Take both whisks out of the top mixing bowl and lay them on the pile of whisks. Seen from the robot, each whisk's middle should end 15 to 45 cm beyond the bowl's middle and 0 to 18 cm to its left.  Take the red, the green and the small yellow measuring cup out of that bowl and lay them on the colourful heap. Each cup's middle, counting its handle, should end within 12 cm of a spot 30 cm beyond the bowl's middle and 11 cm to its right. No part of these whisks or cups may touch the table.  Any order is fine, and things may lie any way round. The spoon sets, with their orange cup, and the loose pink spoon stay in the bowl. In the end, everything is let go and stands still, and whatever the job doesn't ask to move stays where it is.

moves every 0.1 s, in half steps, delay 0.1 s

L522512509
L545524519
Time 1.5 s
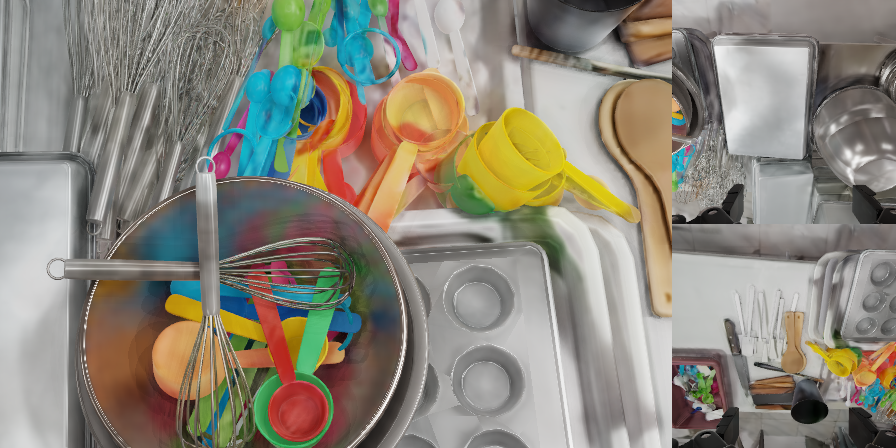C572 R583613280497587549400501492087 L403616270498588547400501494087

L584544533498502500489
L616560545496502500489
L643576556496502500481
L661584561496502500481
L671590566496502502480
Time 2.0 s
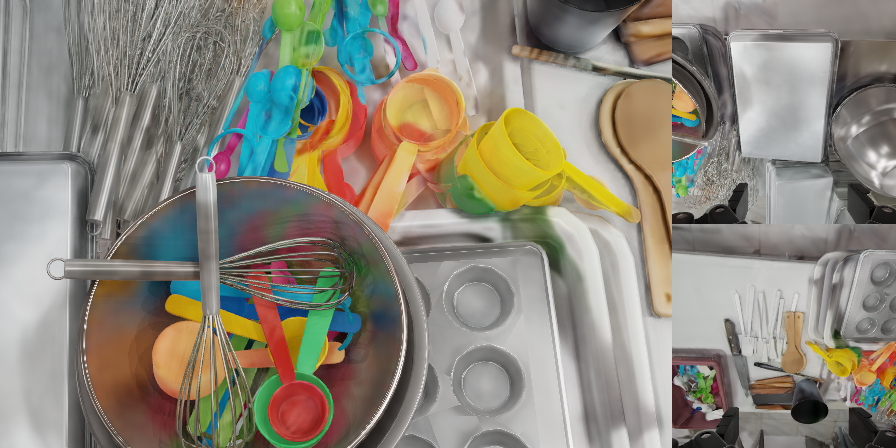C572 R583613280497587549400501492087 L418624276498589546400501495076

L675592566496502502484
L678594568496502502481
L678596568496502502485
L680596568496502500481
L680596568496502500485
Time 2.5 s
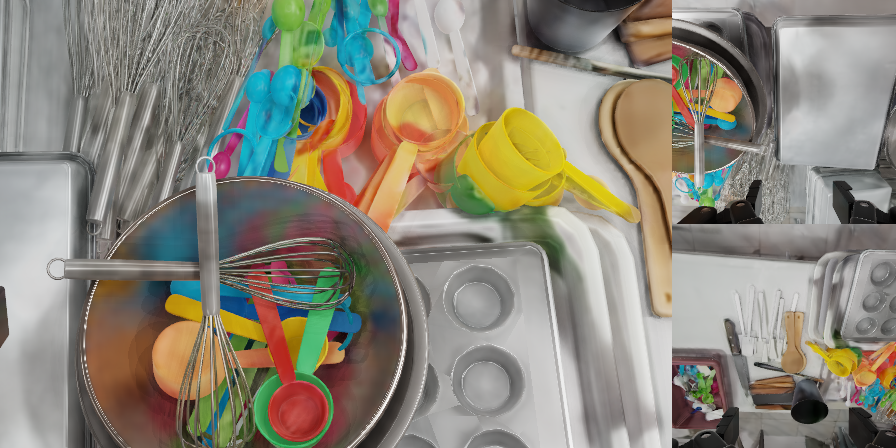C572 R583613280497587549400501492087 L444637287498590544400500496056

L675594566496502500483
L669590564496502500486
L645574554496502500487
L622562545496502500490
L584542531498502500493
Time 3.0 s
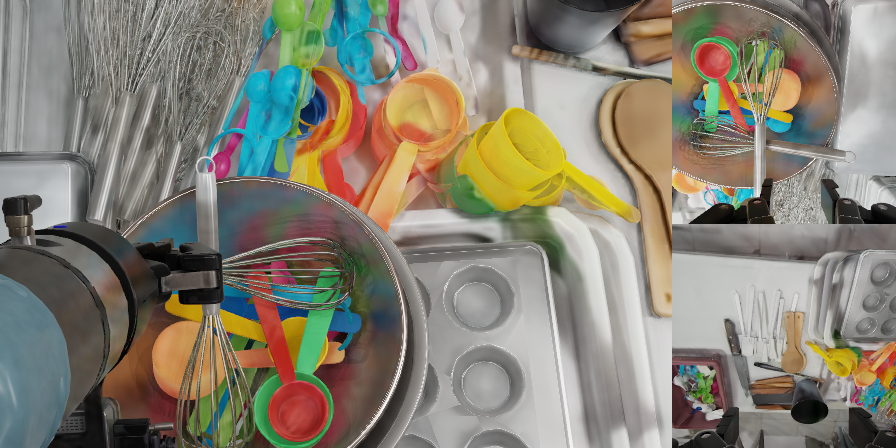C572 R583613280497587549400501492087 L467650295499591542400500497041

L553526519
L529514512
L516508507
L508504504
L504500502
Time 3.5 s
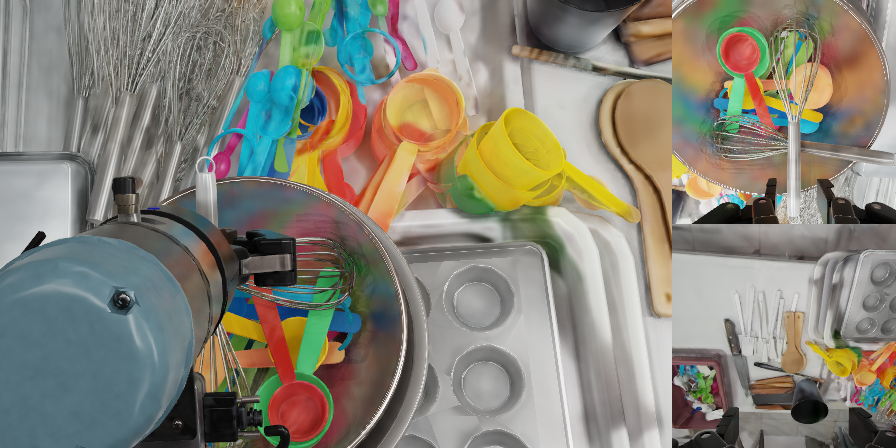C572 R583613280497587549400501492087 L475654298499591541400500497036

hold
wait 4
L496518506
L495538514
L495552522
L495566526
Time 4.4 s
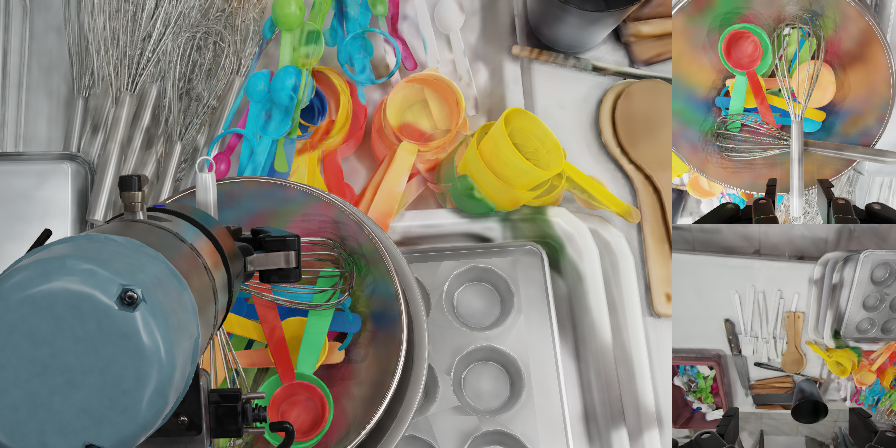C572 R583613280497587549400501492087 L475656299499591542400500497036

L495564526
L497562526
L497546518500500502464
L497530512500500502464
L498518506500500500464
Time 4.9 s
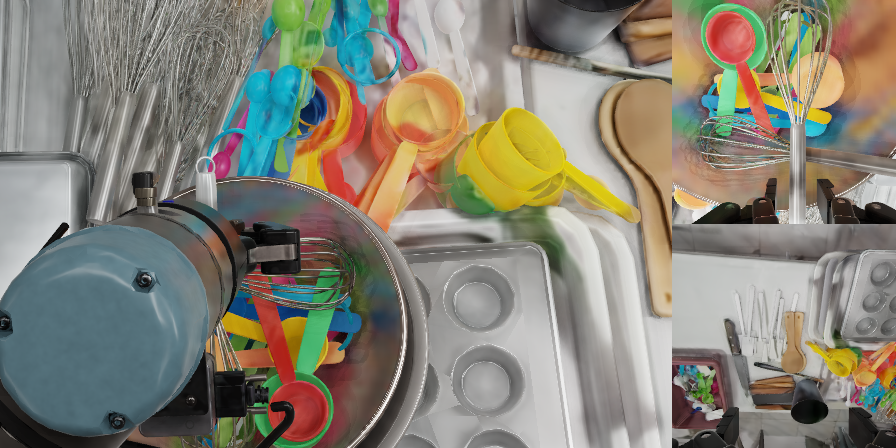C572 R583613280497587549400501492087 L475664303499591542400500497036

L498510504
L498508502500500500473
L498506500500500500485
L498506500500500500485
L498506500500500502485
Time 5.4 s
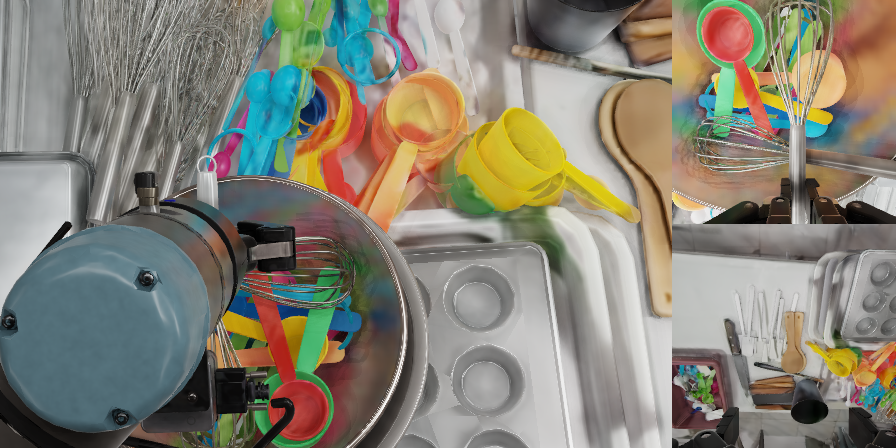C572 R583613280497587549400501492087 L475664303499591542400500497014

L498506500
L498504498
L500504498
L500504498
L500504498
L500504498
L500504498
L500504498
L500504498
L500482498
L500460498
L500436502478504499490
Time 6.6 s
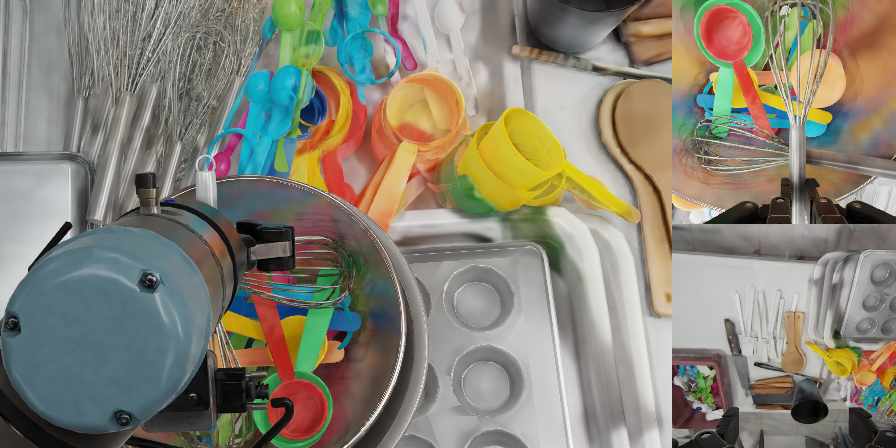C572 R583613280497587549400501492087 L474664303498591542400499497014

L499412510458508498490
L490416543444510499490
L482428575438510499490
L477446585446510499490
L477462587454508499490
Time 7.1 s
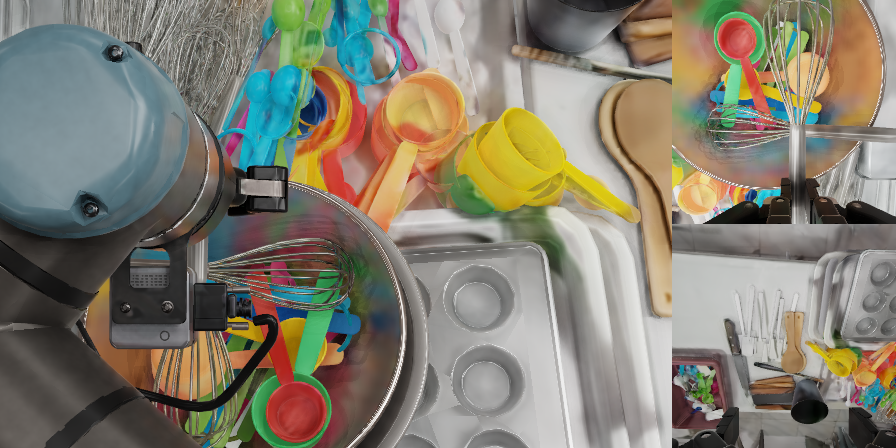C572 R583613280497587549400501492087 L473653309500598520400499502014

L482476565470506500490
L488486541480504499490
L493492524490502499490
L497496512
L498496506
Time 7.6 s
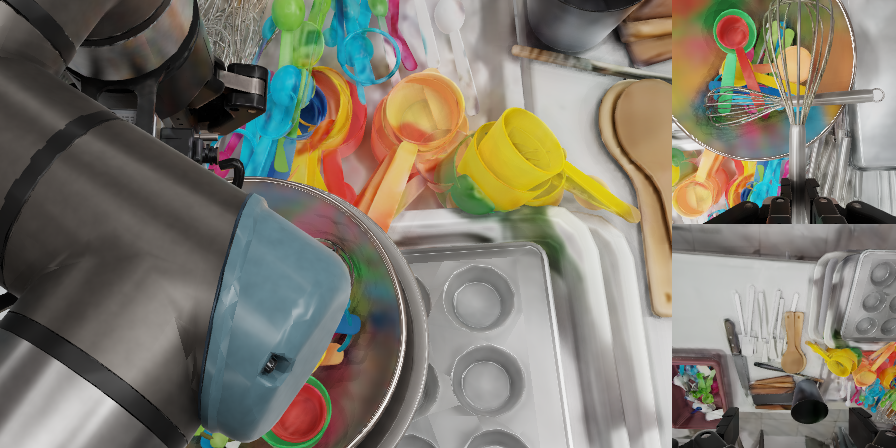C572 R583613280497587549400501492087 L471651317500600507400500504014

hold
hold
hold
hold
hold
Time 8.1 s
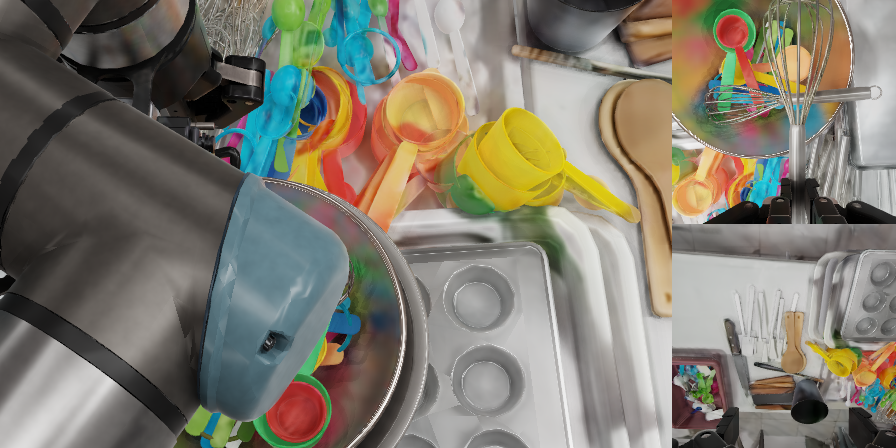C572 R583613280497587549400501492087 L471650317500600507400500504014

hold
L495502526502502500490
L489502551502506500490
L476504599504512500490
L466506636506516500490
L458510668508520500490
L453514688508522498490
L456552674508520498490
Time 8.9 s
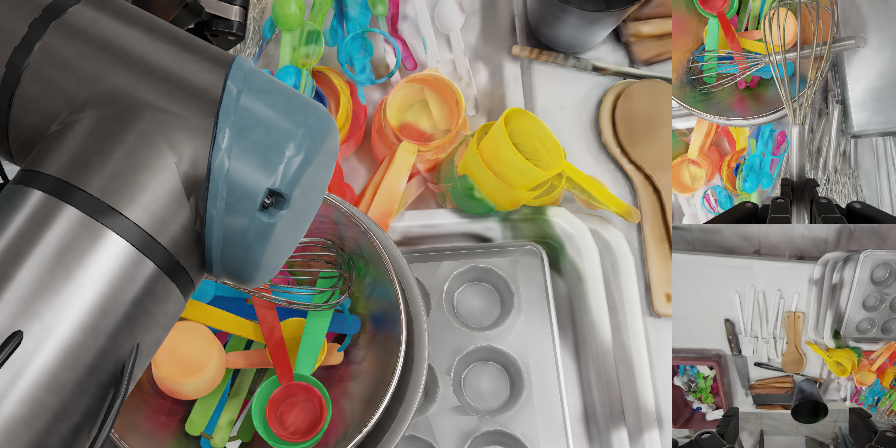C572 R583613280497587549400501492087 L467651335501600509401500512014

L461592654506518498490
L472634609506512498490
L482662569504508500490
L490658537
L493648516
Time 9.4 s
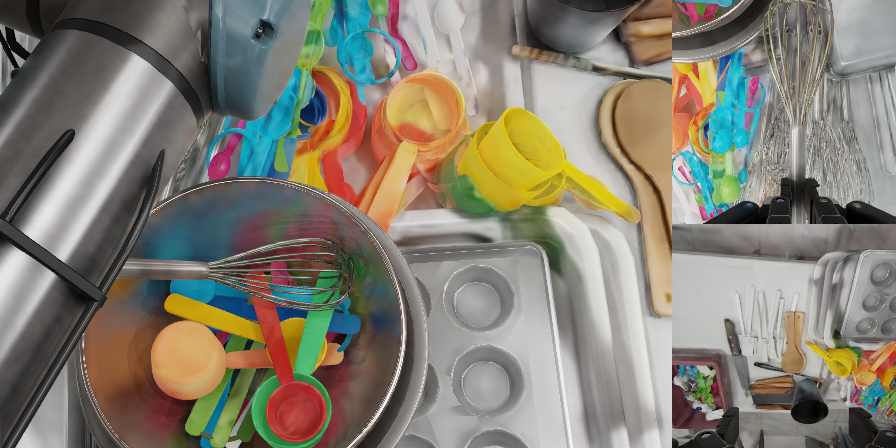C572 R583613280496587549400501492087 L463665353502599512402500519014

L496622506
L496602502
L498570500500500500514
L498546500500500500514
L498526500498500500514
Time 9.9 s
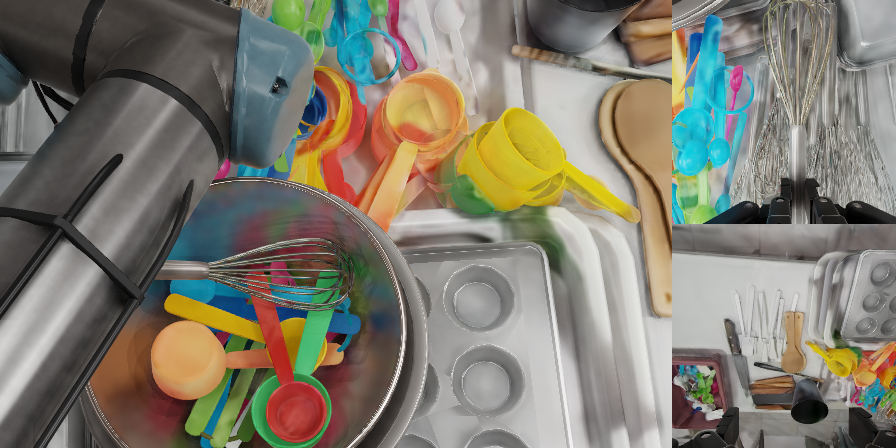C572 R583613280496587549400501492087 L462683354502599513402500519014

L498514500498500500514
L498508500498500500512
L500506500
hold
hold
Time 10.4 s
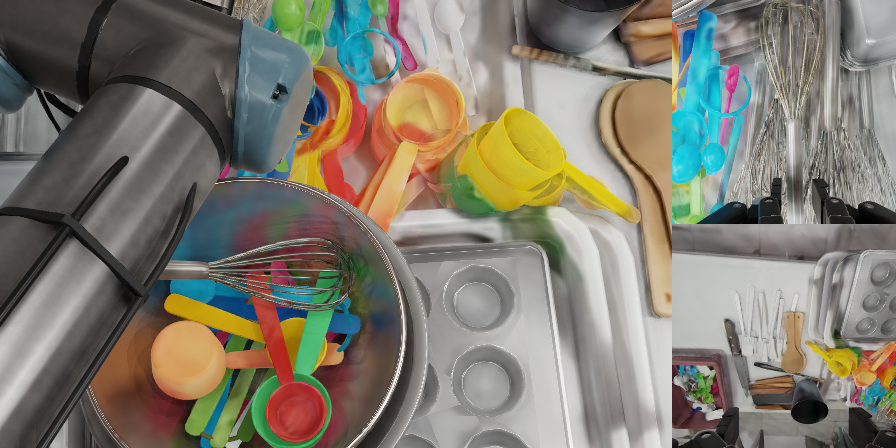C572 R583613280496587549400501492087 L462685354502599512402500519028

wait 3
L500470498
L500442498
L505400474504474500500
L509362454508450500500
L514344427510420501500
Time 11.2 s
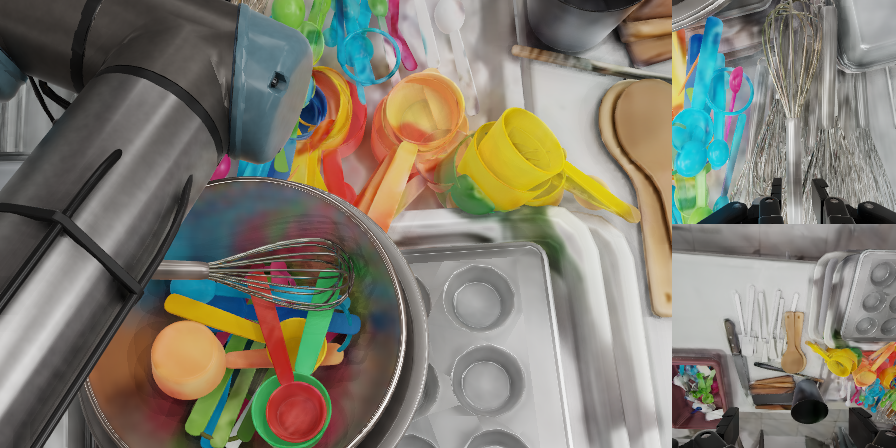C572 R583613280496587549400501492087 L462678353501599512401500514028

L517336407512400501500
L518358391514386503505
L521378383514378503505
L521410377514374505506
L521434375514372507506
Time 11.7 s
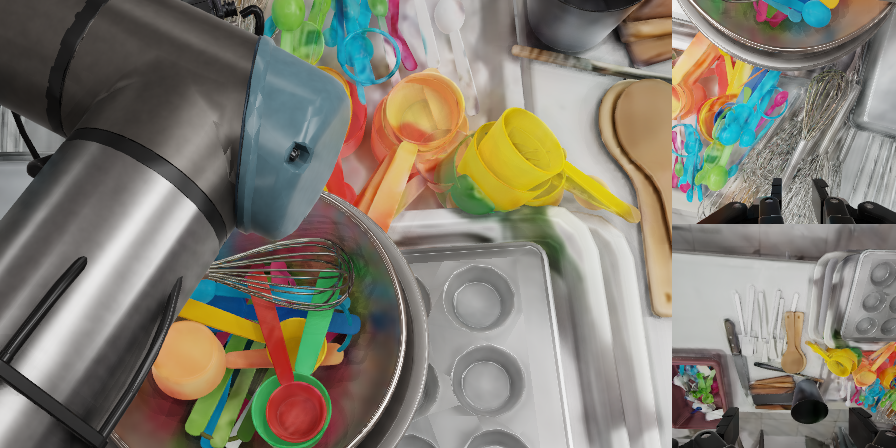C572 R583613280496587549400501492087 L465656338492598517408499460030

L521458373512372509500
L521476371511372511500
L521492369509372511500
L522502367509372513500
L522510365507374512500
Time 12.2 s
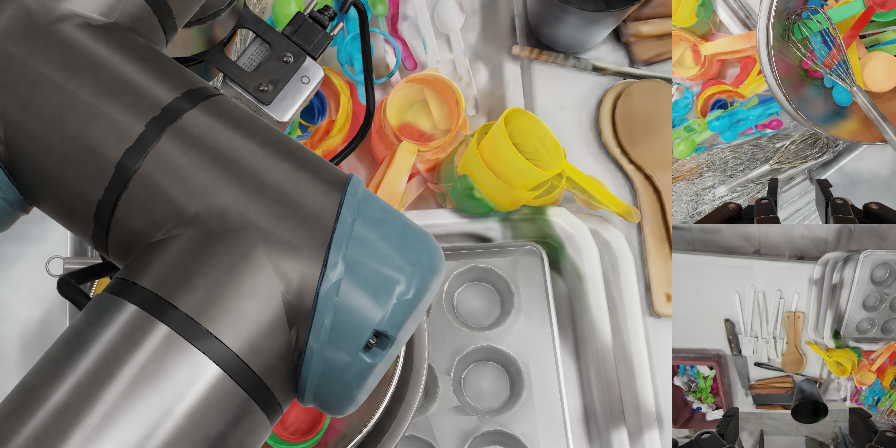C572 R583613280496587549400501492087 L469652320477597511453499412033

L524514363505378514500
L521524377503404512500
L518532391502428508500
L512526423502456506500
L509520448502476502500
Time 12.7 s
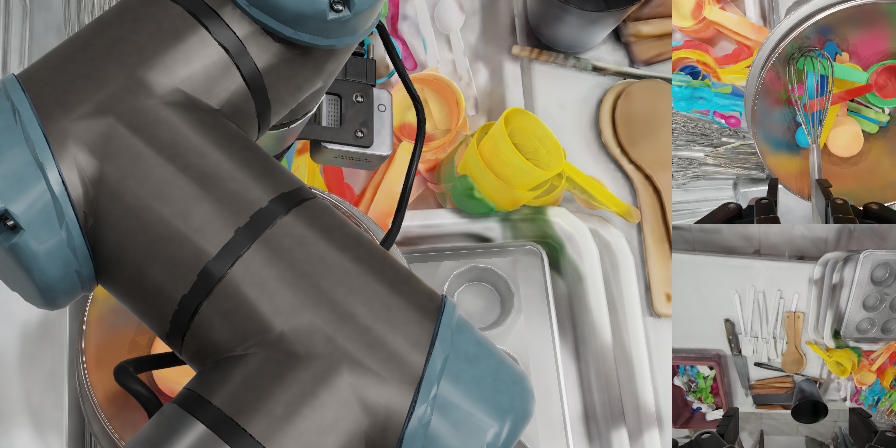C572 R583613280496587549400501492087 L472655302469595499503500400033

L504512470500488502500
L503506484
L500502492
L500500494
hold
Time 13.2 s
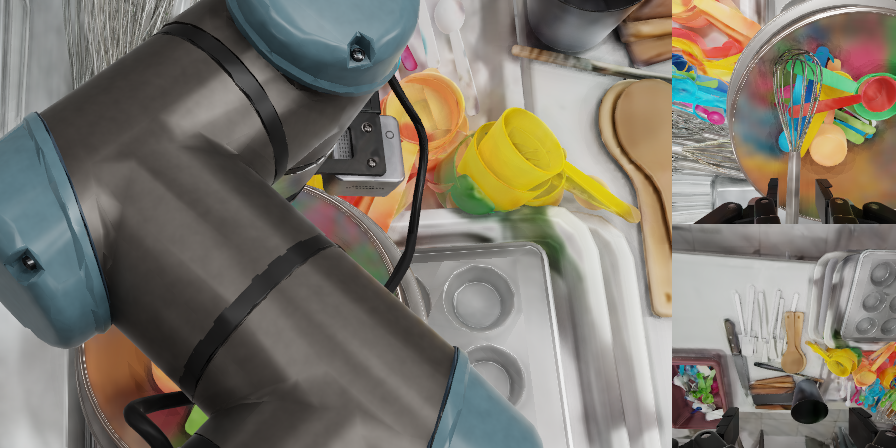C572 R583613280496587549400501492087 L472657298468595497509500400033

hold
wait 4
L492524502502504500500
L484546501502508500500
L478566503502508500500
L472576500500508500500
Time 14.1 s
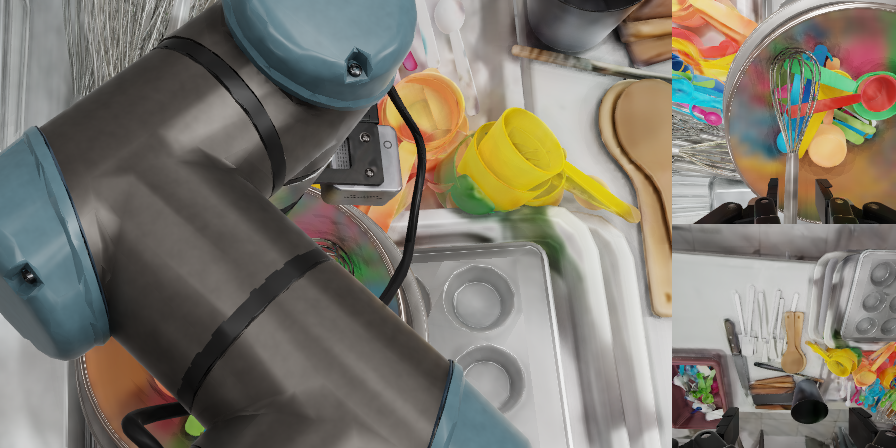C572 R583613280496587549400501492087 L471660298468595498507500400033

L472576500
L474570501
L480550501500502500466
L488532501500500500466
L492520502500500500466
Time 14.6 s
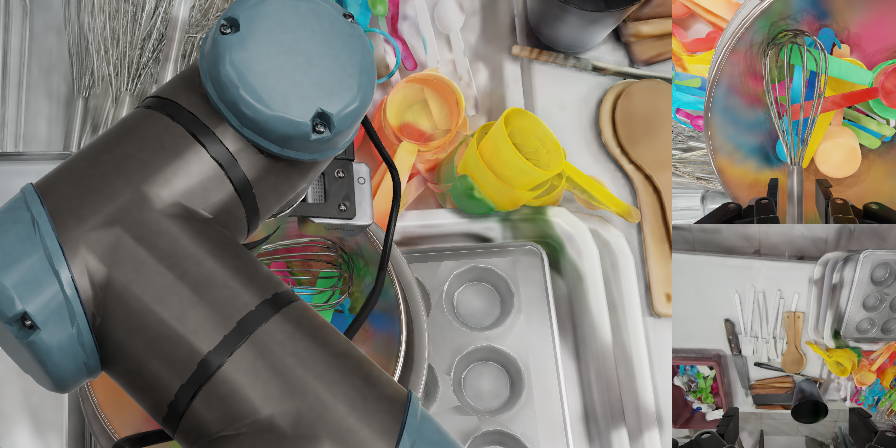C572 R583613280496587549400501492087 L468669298468595499504500400033

L496512502
L498508502500500500476
L498506502500500500486
L498504500500500500486
L498504500500500500486
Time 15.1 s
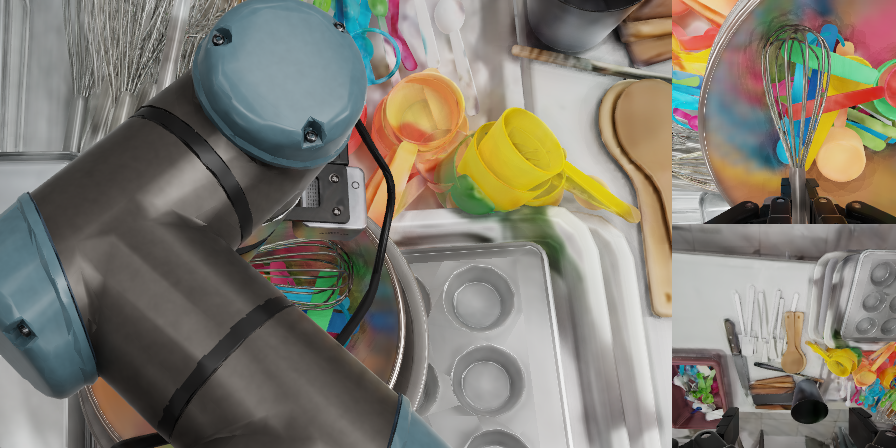C572 R583613280496587549400501492087 L468670298469595499504500400014

hold
hold
L500480498
L500456498
L500416504499514488490
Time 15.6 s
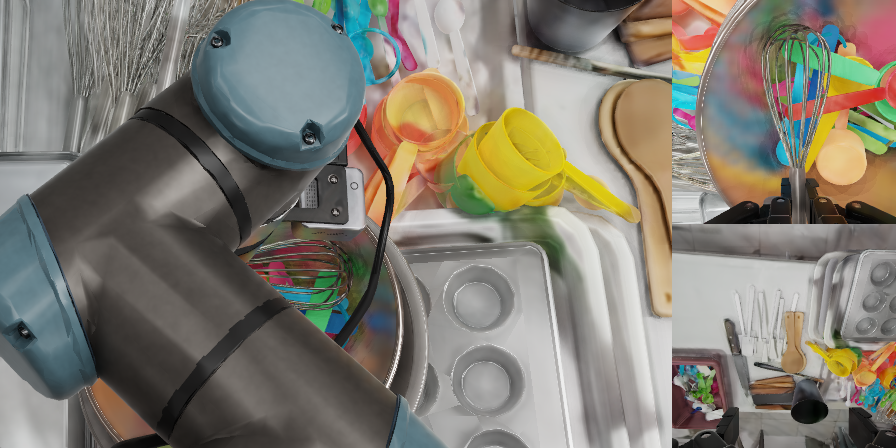C572 R583613280496587549400501492087 L467670298468595499504500400014

L501380512499526474490
L493384548498538464490
L485394581496544458490
L481422593496540462490
L481444595498534466490
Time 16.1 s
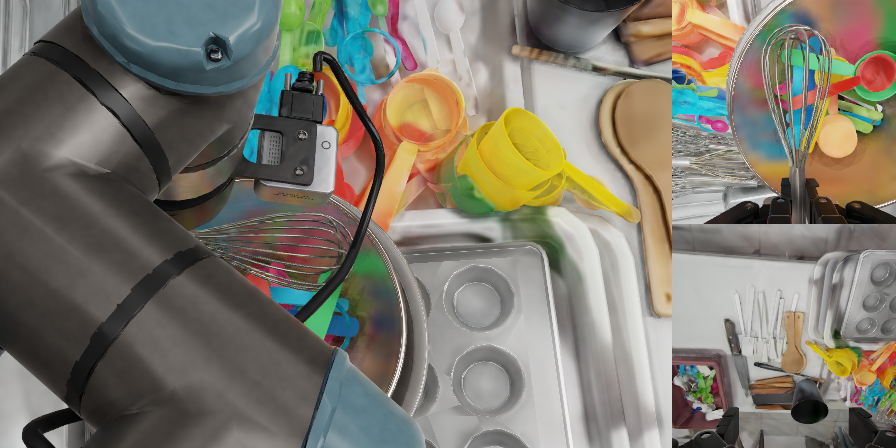C572 R583613280496587549400501492087 L467655303483599501488499401014

L484468571499522478490
L489482547499514486490
L494490528500508492490
L497494516
L500496508
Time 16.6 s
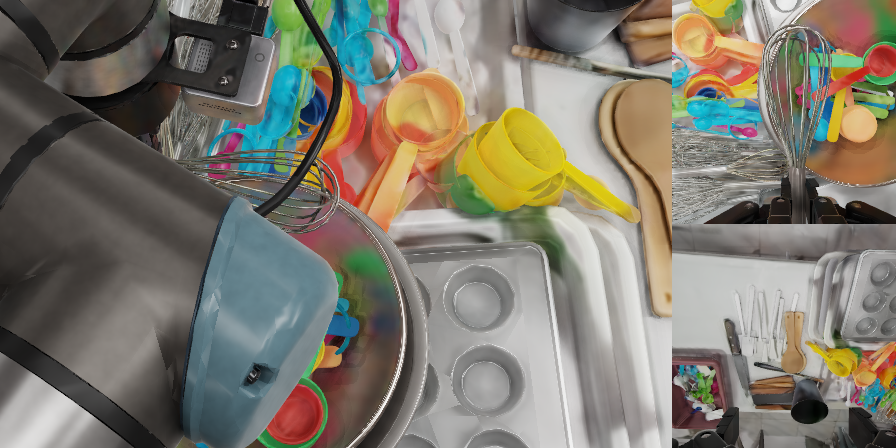C572 R583613280496587549400501492087 L465651312493600501478500402014

L500498504
hold
hold
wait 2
L497502510500518500490
L495502520498536500490
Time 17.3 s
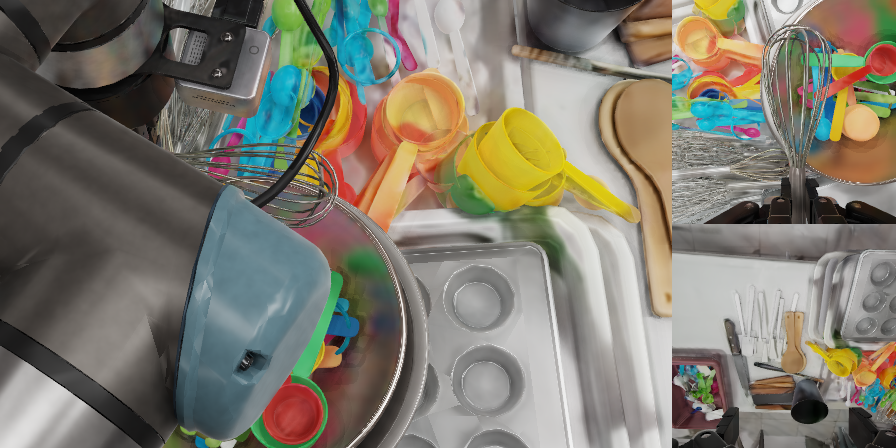C572 R583613280497587549400501492087 L465651312493600502478500403014

L488502537498568498490
L485502553498594498490
L480502563498614498490
L478504571498628498490
L478504575496634498490
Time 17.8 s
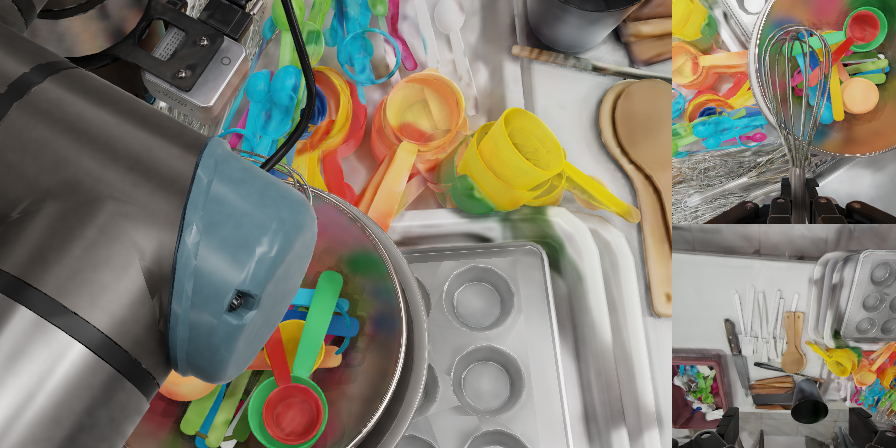C572 R583613280497587549400501492087 L463651319495600503439500420014

L478506577496638498490
L478510579496640498490
L477514581496640498490
L475530585496640498490
L475546591496640500490
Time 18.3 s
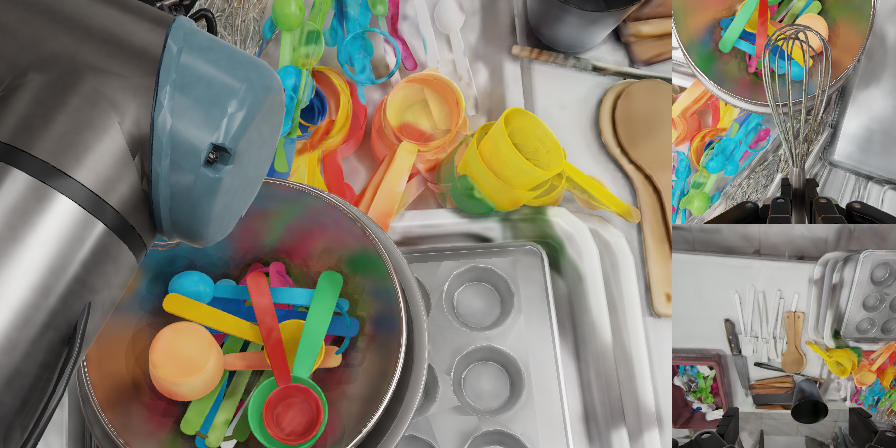C572 R583613280497587549400501492087 L459652331499600503402500481014

L479592591496616500490
L481632591496592500490
L488648575498558500490
L491650560498534500490
L494632538500518500490
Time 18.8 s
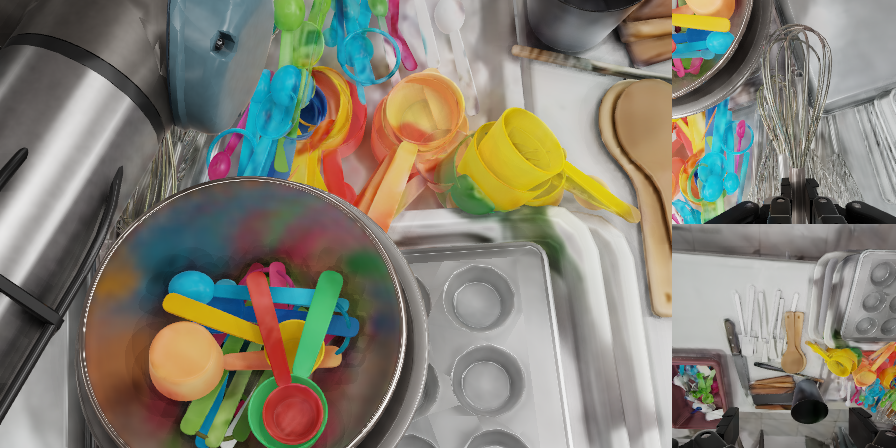C572 R583613280497587549400501492087 L457668344501600502405500531014

L495614520500508500490
L497580510500504500514
L498552502500502500514
L498530500498502500514
L498516498498500502514
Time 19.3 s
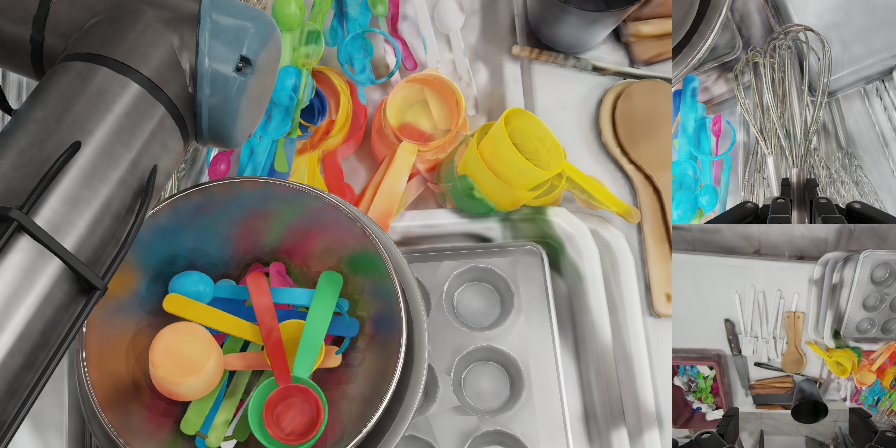C572 R583613280497587549400501492087 L456681347501600502406500534014

L498508498498500502513
L500506498
hold
hold
hold
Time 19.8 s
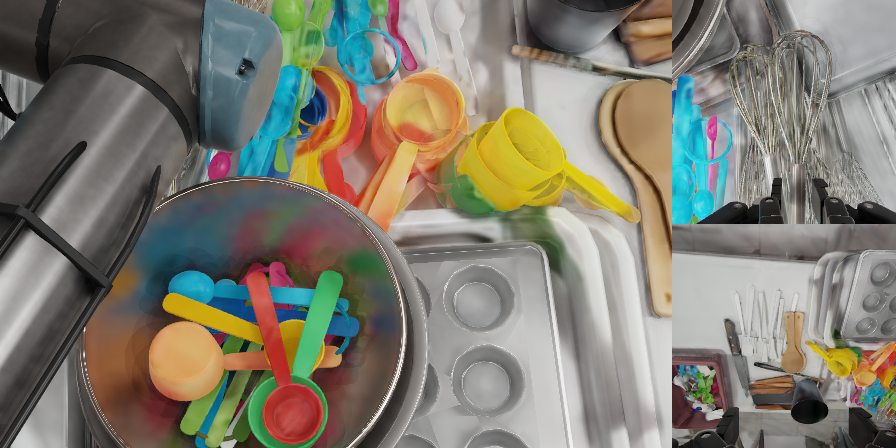C572 R583613280497587549400501492087 L456682347500600501406500534027

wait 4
L500468498
L500436496
L514396465500486500518
L528362435498472500518
L546348398496456502535
L557344369494446502535
